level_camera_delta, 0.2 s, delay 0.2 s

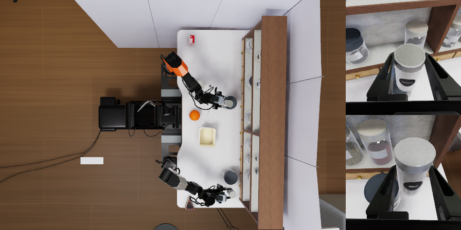R 360 1790 -522, 96 29 -6, -6 0 -100, 42. L 338 1747 23, 95 21 -24, -24 0 -97, 42. Camera 2001, 1 100 -3, 100 -1 0

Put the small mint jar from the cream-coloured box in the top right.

R519435532499497499486 L520460552500492500486
